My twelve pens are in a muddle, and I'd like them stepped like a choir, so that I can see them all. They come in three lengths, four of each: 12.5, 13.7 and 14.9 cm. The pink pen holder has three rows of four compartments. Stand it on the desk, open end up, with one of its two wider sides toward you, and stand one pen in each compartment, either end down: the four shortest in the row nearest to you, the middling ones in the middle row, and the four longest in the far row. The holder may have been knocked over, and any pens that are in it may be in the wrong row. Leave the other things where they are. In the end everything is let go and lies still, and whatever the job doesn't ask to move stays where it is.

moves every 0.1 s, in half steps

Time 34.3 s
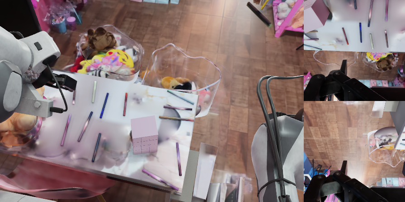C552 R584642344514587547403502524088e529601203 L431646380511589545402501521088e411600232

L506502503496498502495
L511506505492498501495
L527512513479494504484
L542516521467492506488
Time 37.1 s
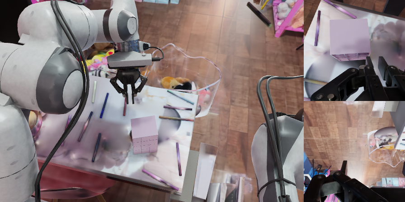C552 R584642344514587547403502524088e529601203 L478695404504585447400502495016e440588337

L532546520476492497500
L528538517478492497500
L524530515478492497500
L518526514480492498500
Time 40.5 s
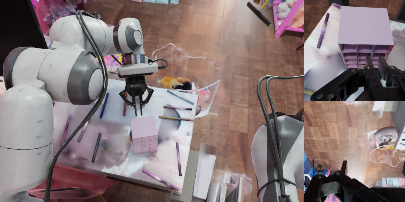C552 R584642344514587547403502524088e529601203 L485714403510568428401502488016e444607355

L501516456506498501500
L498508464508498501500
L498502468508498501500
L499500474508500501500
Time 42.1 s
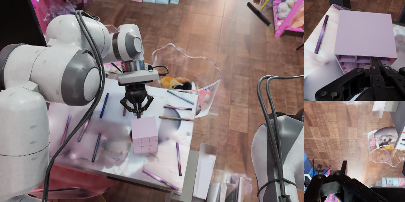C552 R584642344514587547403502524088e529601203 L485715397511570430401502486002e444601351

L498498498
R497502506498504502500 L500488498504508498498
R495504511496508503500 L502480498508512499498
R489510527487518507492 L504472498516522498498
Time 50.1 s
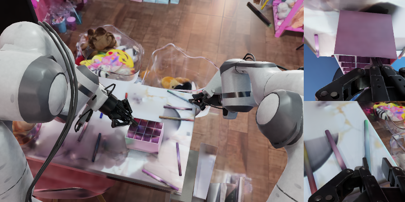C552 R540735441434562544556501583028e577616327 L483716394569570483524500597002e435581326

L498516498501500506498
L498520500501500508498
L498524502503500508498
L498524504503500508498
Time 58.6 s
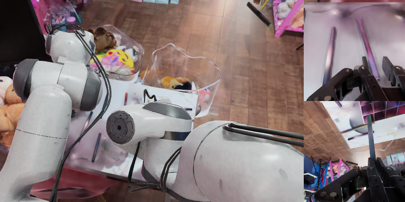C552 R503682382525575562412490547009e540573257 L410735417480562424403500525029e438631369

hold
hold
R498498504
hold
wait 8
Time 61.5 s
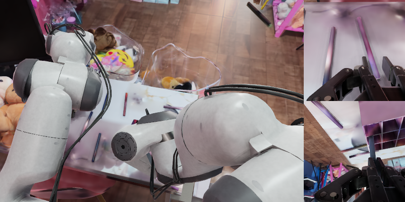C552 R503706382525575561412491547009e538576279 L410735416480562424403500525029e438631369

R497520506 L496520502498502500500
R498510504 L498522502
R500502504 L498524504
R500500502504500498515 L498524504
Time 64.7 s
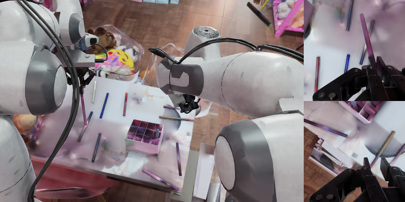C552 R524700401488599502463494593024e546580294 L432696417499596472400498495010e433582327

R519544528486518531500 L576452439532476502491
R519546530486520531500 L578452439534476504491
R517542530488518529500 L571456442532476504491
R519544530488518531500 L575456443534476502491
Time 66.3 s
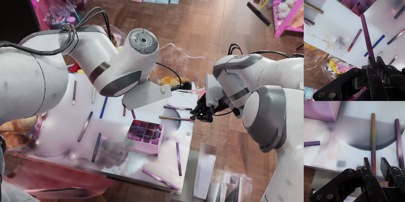C552 R537730413435576506509500600024e567601320 L476679402480592535409496458010e426573290

R488516513500506516500 L508494483520482502491
R489510511501504512500 L502494484518484500492
R491508509501504512500 L500496486516484502492
R491504507501504510500 L496496485512486501492
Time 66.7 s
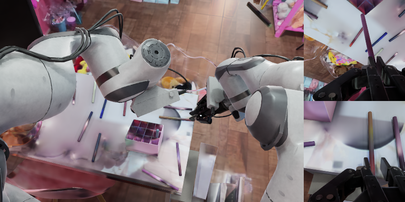C552 R537732415432573508511500599024e568604322 L480679401477589540411498455010e428573289

R493506505501502508500 L496498485512486501492
R493508505501502508500 L496498485512486501492
R493508505501500506500 L494498485512486503492
R493504505501500506500 L490500487508488503492
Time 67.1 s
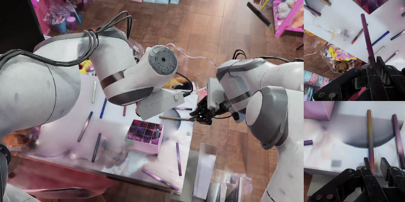C552 R537735415431572508512500599024e569606323 L483678401476586545412500453010e429573289

R494500503 L483500488506488503492
R492496503 L479500491504488500492
R492494503 L477500493502488500492
R492494501 L479502493502490500492
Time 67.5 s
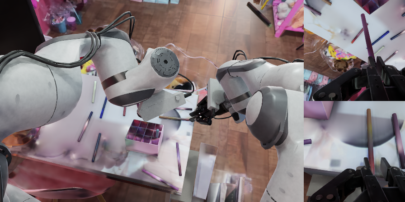C552 R537735415431572508512500599024e570607323 L483678400475586545412500452010e429573289

R492494501 L479502491502490500492
R494494499 L483500492502492500492
R496496500 L487498492
L493496495
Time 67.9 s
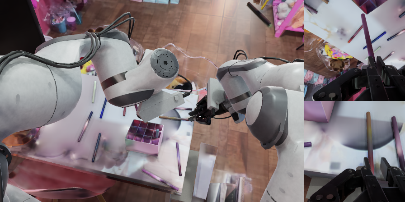C552 R536734415430571509512500599024e570607323 L481679400473586544414500449010e429573289

L495494495
L496494498
L498496498
hold
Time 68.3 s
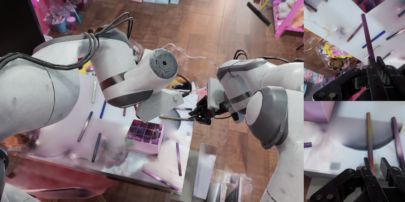C552 R536734415429570509512500599024e570607323 L480678399473585545415500448010e428573288

hold
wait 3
L504514502495502505492
L504526502493502509492
L508542503490502513492
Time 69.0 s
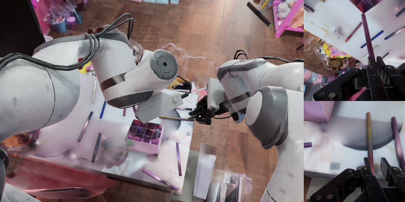C552 R536734415429570509512500599024e570607323 L479679399471585544415498448009e429573288

L511554505488504515492
L515554510489502511492
L516550514491502507492
L516546516496500503492
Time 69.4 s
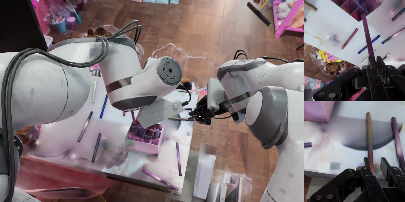C552 R536734415429570509512500599024e570607323 L479686398467585541414491450009e431573293

L516546514
L517554512
L519566510
L519582506
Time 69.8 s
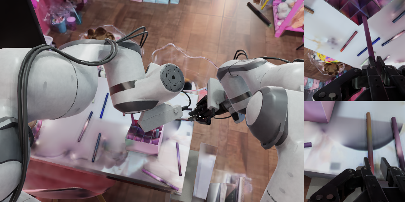C552 R536734415429570509512500599024e570607323 L479692398465584541414489450009e434574298

L519590506
R500508500 L518584504
R498516500 L518576504
R496522498 L518556504
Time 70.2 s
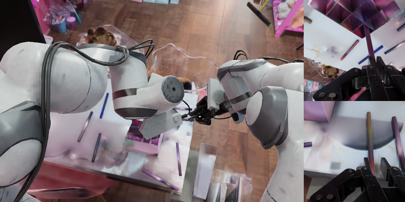C552 R536735415429570508512501599024e570607324 L479702398465584541414488450009e437575304

R496524500 L515540506
R498524502 L515524506
R499522506 L515516508
R501518508 L515512508499500494515
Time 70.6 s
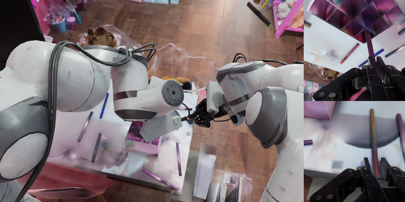C552 R536738414429570507512501599024e570608324 L479705398465584540415488449009e438575307

R501514508 L515512508499500494515
R501512508502502496495 L517504506498500496514
R501510508502502496495 L520494502498500496505
R501510506502502496478 L518480502
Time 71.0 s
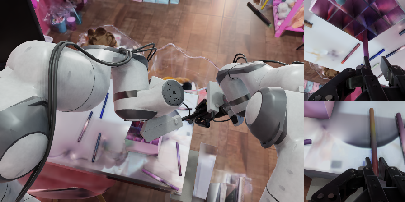C552 R536738414429570508512501599017e570609325 L480705398465584541414489450024e438575306

R501510506502502496481 L516468500497500496500
R501510506502502496485 L510458501495502495500
R500510504500502496492 L502452504493504495500
R500510504500502498492 L490448513489506495500
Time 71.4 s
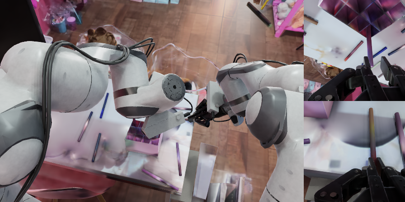C552 R536738415429570509512500599009e570609325 L482700399468586540414491450024e437575304

R500508502500500498492 L481450522485508492500
R498500500 L467458540479512489500
R498492500498498496492 L457468555475514487500
R498466498499492488492 L451480569474516483500
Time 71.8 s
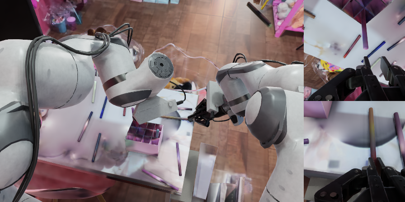C552 R536738416429570509512500599009e570608325 L476694404472590534412490454024e434574302

R498440496498488482492 L451488577472518483500
R499442494498488484492 L469494557480514485500
R499418488497484475492 L477500560481514488500
R500404482496480469492 L480506562481516488500
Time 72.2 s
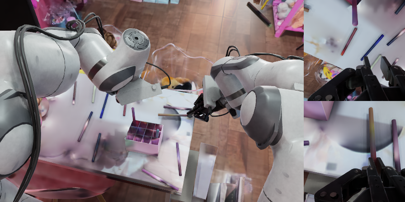C552 R535732417435576506505497600009e566605323 L468692413479594526409491460024e432574304

R503410476493482471492 L487510557483514488500
R498400469496480469492 L476510566481514488500
R497396461496476467492 L471512571479514487500
R499408458493480471492 L474510565481512490500
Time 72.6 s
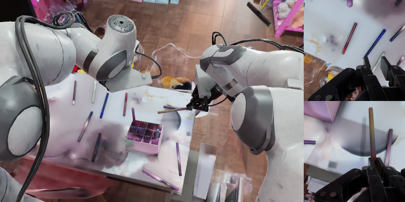C552 R534720418447585501493495600009e559598318 L463692421485597520407493465024e433575310

R496402453496480469492 L472514567481512490500
R496400451496478467492 L470518567479514491500
R498408449496480469492 L475518559481512492500
R494404449498480468492 L470522565479512491500
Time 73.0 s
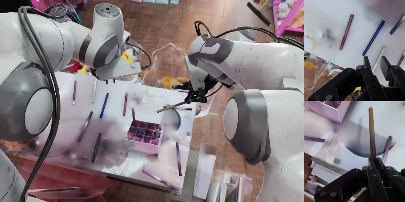C552 R531708417460592498481494598009e554591312 L457693429489598514405494469024e433578317

R493402445500478464492 L470528569477514489500
R496420447500482470492 L477526558479512491500
R493424445504480466492 L474538563479512491500
R491428441507478463492 L474550565479514491500
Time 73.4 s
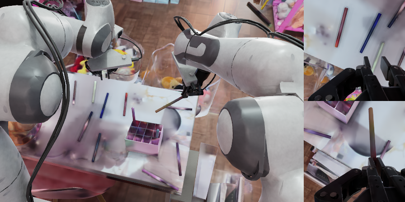C552 R527697414474597498468493595009e549586305 L451696437492599506404494474024e433581326

R498446445506484470492 L484544552483512492500
R491444444508482469492 L479550558481512490500
R491442444512480465492 L477554560479512489500
R498454453512486471492 L484542550483512490500
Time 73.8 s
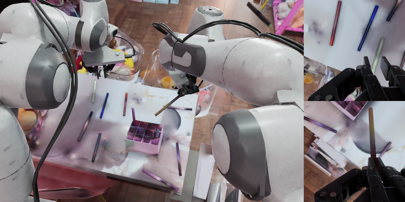C552 R523690410488599501456494590009e545582298 L445702443494600499403494478024e433587336

R490448450514484469492 L481550558483512490500
R490446450516480466492 L479556560481512490500
R497454455514484469492 L486546551483512490500
R490450452516482468492 L483554554481512490500
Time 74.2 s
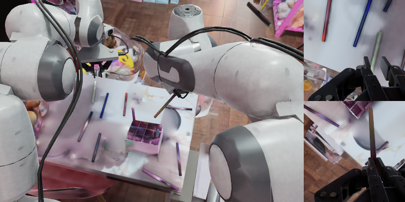C552 R518684407501600508445493583009e543579291 L440709450495600493402494481024e433594346

R490446450518480466492 L481562558477514487500
R499458458515484472492 L490550547481512488500
R495460455519482472492 L490558551481514488500
R495464457524480469492 L490566553477514487500
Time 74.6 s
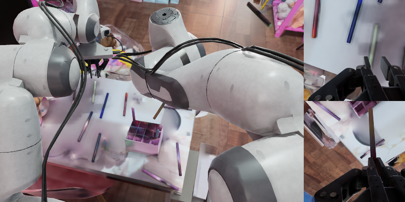C552 R514679404510598517436494577009e541577284 L436715455496599486401494485024e431602354

R495468457530476467492 L492574553473516487500
R491474455530476469492 L492578553474516485500
R501480458525482477492 L499568546480514485500
R505480460525484477492 L505564541484514486500
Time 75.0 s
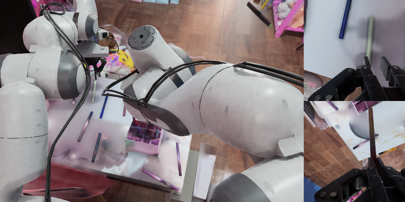C552 R508677400520592534424493565009e540575276 L431724461497596474401494491024e430619365

R508480465525484477492 L510554531486512486500
R508482467525486479492 L513544526488512486500
R512484471518490484492 L516534520491510487500
R513484473516492484492 L514530516493508487500
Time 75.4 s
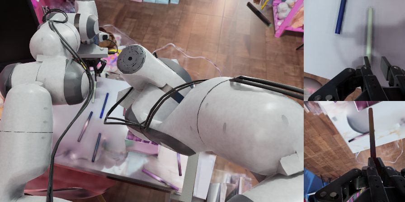C552 R506676398523587544418492557009e540574271 L430730464497595469400495494024e429631369

R515482478516492484492 L515526512493508487500
R513482477518492484492 L515526510493508489500
R511484477518492484492 L515526508493508489500
R513484477518494486492 L515528508493508489500
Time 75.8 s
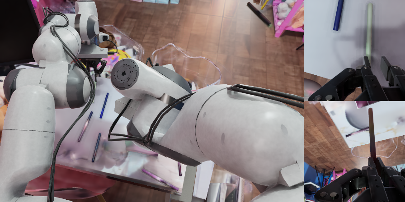C552 R504675396524582552414493551009e540574268 L430732465497595468400495495024e429637371

R515482480516494486492 L515530506493508489500
R520482484513498490492 L516524504495506489500
R524484489509500491492 L516520502497506488500
R527484491507502493492 L516514500497506488500
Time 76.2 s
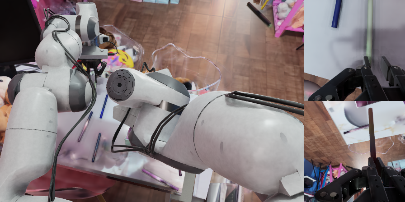C552 R502675395525580555412494548009e540574266 L429735466497594467400495495024e428642372

R527486493507504495492 L518508498497506488500
R527486493507504495492 L518506498497506490500
R527486493507504495492 L521508496497506490500
R525488495505504495492 L517508496497506492500
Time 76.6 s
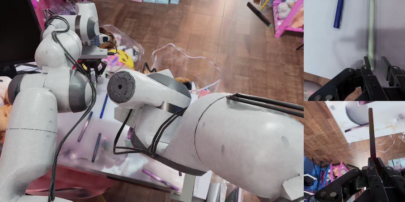C552 R504674394526578557412494548009e540573265 L431735466499594466400498497024e428643372

R519490494 L510508497497504494500
R510494497 L504504498
R504498498
hold
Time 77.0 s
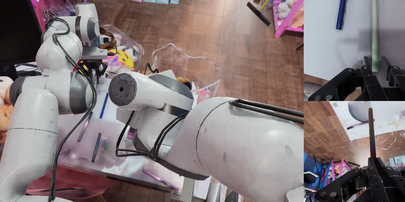C552 R506673394527577557413494549009e540573263 L432736466501594465400500498024e428645373

hold
hold
hold
hold
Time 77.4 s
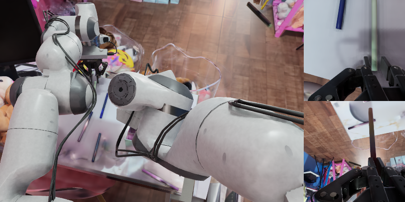C552 R506673393528577557413495549009e540573263 L431736466501594465400500498024e428646373

R498502504
R498502504
R498502504
R498502504
R498510504 L500508498
R498518504 L498514498
R498538504 L496520498
R498554504 L496522500
R498566504 L496522502
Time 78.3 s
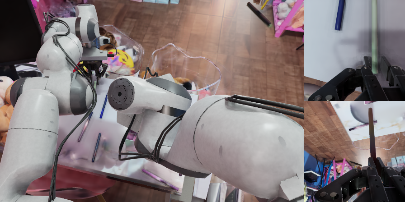C552 R507677394529577557413496550009e539574266 L431738465501593464400500498024e428646373

R496570503 L498518504
R494562501 L499516506
R492554501 L499512508
R492548499 L499510510
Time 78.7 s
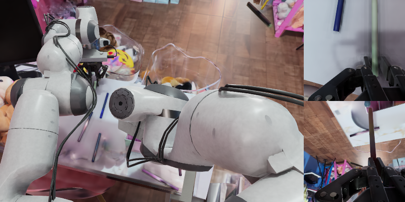C552 R507686394530577557414497550009e539574272 L431739464501593463400500498024e428647373

R490546499 L499510510
R490554499 L499510510506498501477
R490562499500496504492 L499510510506498501477
R488574497499496506492 L499508510504500500480
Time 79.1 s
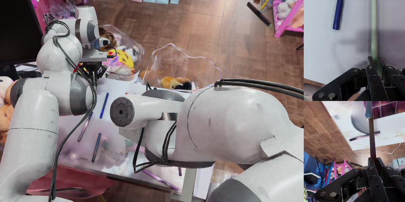C552 R507693394530576558413497550009e539575278 L431739465501593464400500498010e428647373

R488580497497496506492 L501508506504500500490
R488576497497498506492 L502508504502500500492
R488566499497498506492 L502508504502500500492
R488546503497498506492 L502500502504500500492
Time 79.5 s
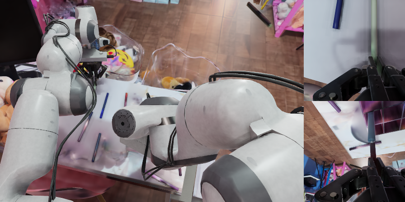C552 R506703393530576558413496549009e538577285 L431739465501594465400500498009e428647373

R490530503 L502494502
R492516503 L502476498508508501492e505428489
R494508501 L503458492512516499492
R494506499500498504515 L504438482518528500492
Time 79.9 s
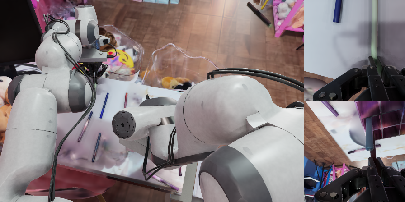C552 R505705394529577557413496549009e538578288 L432739468502596471400502501009e428641372

R496506498498498504515 L504418470522536501492
R495500495498498504514 L503404454524542503492
R495492491498498502506 L503398438524544503492
R495478487498500502500 L508404412522546501492
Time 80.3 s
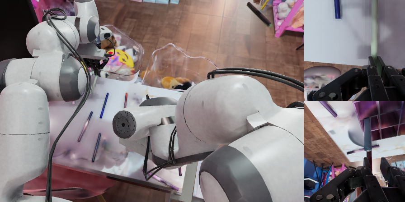C552 R505706394528577557413495549024e538578287 L434727472500599489402502519009e429621365

R494462483496502502500 L511416395522548501492
R499458488489508507500 L514424383520548498492
R507458493485514510500 L515426377521546496492
R511468495487510507500 L504442400514534498492
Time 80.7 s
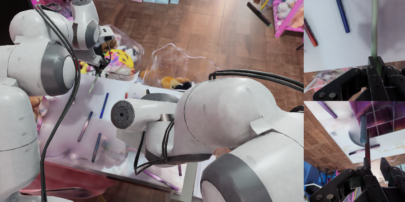C552 R504701393528580552416494554024e539577285 L439717462502600502409501541009e428601353

R518482504481514510500 L505432410519534496492
R525496511474520515500 L510424417521536492492
R523500511476518511500 L508436432517528494492
R526508521476520513500 L515436425517528490492
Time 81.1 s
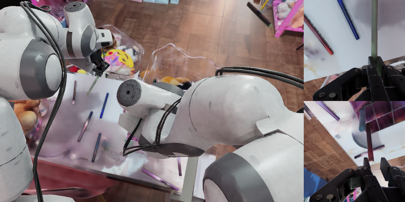C552 R507700395526587542423493563024e539577285 L442710454507599512416499555009e427590341

R527518525472522517500 L521438422520532486492
R522518521476518515500 L520448432516528488492
R525522529476520517500 L521452424516528488492
R526524531474522519500 L528452421516530486492
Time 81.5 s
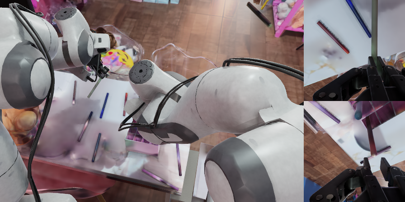C552 R511701399523592532430493571024e541578289 L446705446515597518424500565009e426584332

R523522525476520517500 L527456429514528486492
R524524531475520521500 L529454423516530486492
R524526533475522523500 L532452419518532484492
R521524529477518521500 L529454429516528486492
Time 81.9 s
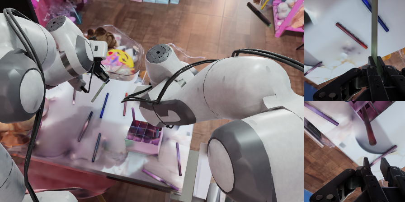C552 R516704404515597519442493581024e543581296 L453701435529593522435502576009e427579322

R522524533477520521500 L531452425516530484492
R522526533475522525500 L537450424518532482492
R517522528477518523500 L536454434516530484492
R518526532479520526500 L543450427514532482492
